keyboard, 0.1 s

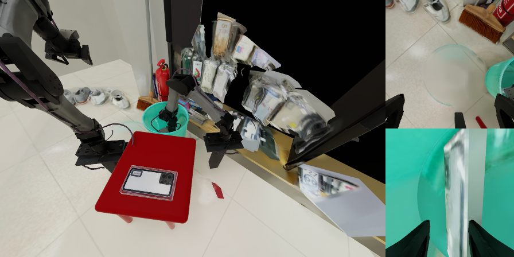R -104 787 558, -9 96 -28, -34 23 91, 38. L -488 272 589, -10 87 48, 99 2 17, 90. Camera 892, 6 76 65, 100 -8 0

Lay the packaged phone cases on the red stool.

R> d1 r1 s2 x11
